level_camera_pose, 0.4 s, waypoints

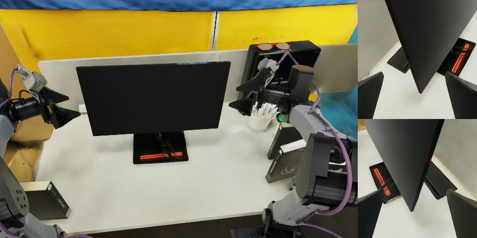R 197 474 618, -90 6 44, 43 -7 90, 87. L -352 472 566, 75 12 65, 64 11 -76, 87. Camera 772, 0 69 73, 100 0 0
R549618404410506544543493590087 L412618391575512565564511424087

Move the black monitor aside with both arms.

R545619408410506544543492590071 L415619395574513566565512425071
